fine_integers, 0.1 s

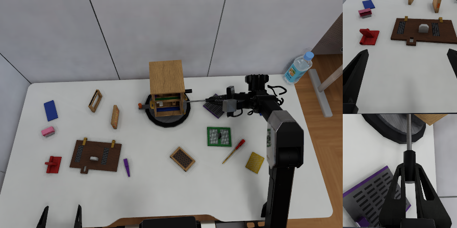R 504 -191 68, 30 86 -41, 77 3 64, 14. L 120 329 101, 99 2 -15, 1 -100 -4, 97. Camera 72 -12 879, 42 -1 -91, -5 -100 -1
50392,-19061,6763,-13110,-20633,-15458,1396,12018,32922,10142,-23614,228,-20205,9700

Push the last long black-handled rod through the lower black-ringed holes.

50380,-18393,6784,-13079,-20667,-15495,0,12018,32922,10142,-23614,228,-20205,9700
